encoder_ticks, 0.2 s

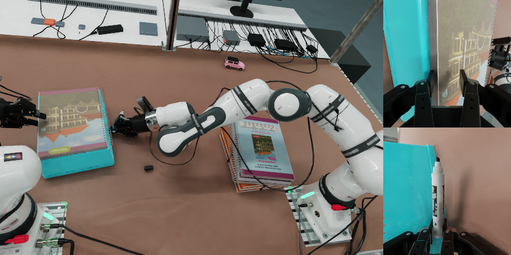R joints 38 79 40 -75 -5 197 44, 358 289 27, 16 84 -52, -10 -51 -85, 16. L joints 15 -10 16 -162 -52 120 58, 323 524 138, 17 -74 -66, 13 -64 75, 41. Camera -251 201 865, 58 -23 -78, -14 -97 18
2484,2949,2506,1196,1997,4286,2553,16,2220,1932,2232,207,1454,3414,2710,41

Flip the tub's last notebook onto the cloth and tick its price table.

2493,2968,2518,1238,1988,4280,2550,0,2189,1927,2203,194,1415,3422,2693,40
